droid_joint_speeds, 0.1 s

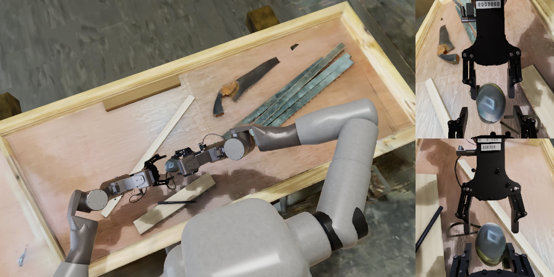R joints 79 48 -115 -115 42 13 5, 346 29 130, 22 74 -64, 95 -3 30, 52. L joints -6 49 28 -106 -9 -3 -54, 351 70 131, 14 -86 -49, -95 2 -31, 69. Camera 72 30 1124, 31 -13 -94, -38 -93 0

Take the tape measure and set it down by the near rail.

[0.06, 0.74, -0.17, -0.13, -0.13, -0.44, 0.35, 0.83, 0.21, 0.42, -0.36, -0.17, -0.40, -0.11, -0.12, 0.01]
